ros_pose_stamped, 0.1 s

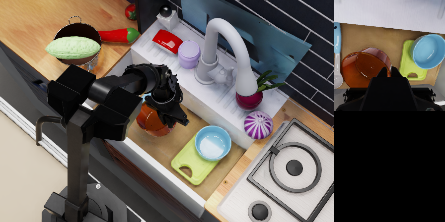R 261 19 -8, -6 -23 -97, 11 -97 22, 7. Camera 23 -169 861, 27 22 -94, 64 -77 0
pose: {position: {x: 0.2608, y: 0.0195, z: -0.0082}, orientation: {x: 0.991, y: 0.052, z: -0.037, w: 0.115}}
gripper: {position: 0.0069}

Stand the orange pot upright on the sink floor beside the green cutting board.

pose: {position: {x: 0.2579, y: 0.0163, z: -0.0138}, orientation: {x: 0.995, y: 0.029, z: -0.053, w: 0.082}}
gripper: {position: 0.0000}
